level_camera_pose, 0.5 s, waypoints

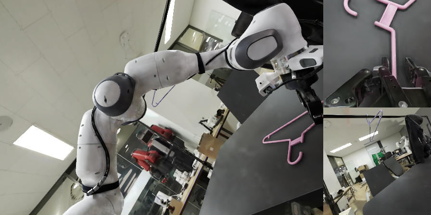R 372 313 467, -35 82 45, 79 0 62, 32. Camera 327, 31 -19 93, 53 85 0
R593578367465582545579500562032

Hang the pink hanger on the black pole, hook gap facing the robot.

R592577367464582545578500562000
